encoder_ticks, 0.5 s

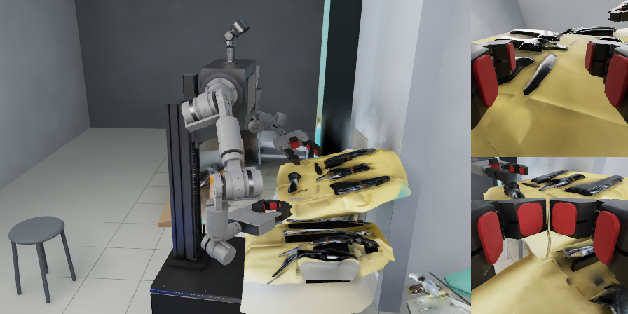R joints -68 45 -28 -64 52 -76 -19, 329 -163 17, 51 86 -6, 86 -50 11, 2. L joints -81 -67 53 -61 -104 106 128, 426 345 55, 45 -89 -7, -85 -41 -32, 106. Torso joints 592. Base. Camera 408 -1746 804, -16 92 -34, 98 17 0
1271,2566,1725,1316,2643,1187,1834,2,1122,1282,2650,1352,861,3252,3504,106,592,0,0,2048

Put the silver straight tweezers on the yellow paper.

1031,2637,1814,1587,2703,980,1905,0,1122,1282,2649,1352,861,3252,3504,106,592,0,0,2045
